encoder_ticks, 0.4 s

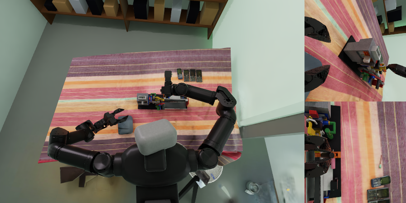R joints 95 -140 -82 -102 -145 16 -69, 490 -113 172, 30 -2 -95, -8 -100 0, 15. L joints 102 106 38 -98 55 -35 -5, 353 225 85, 48 -73 -49, -83 -56 1, 57. Camera 66 0 1286, 30 0 -96, -5 -100 -2
3132,455,1114,890,394,2230,1265,15,3214,3258,2479,930,2677,1646,1987,57

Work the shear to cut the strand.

3134,450,1114,903,334,2261,1250,0,3214,3258,2479,930,2677,1646,1987,58
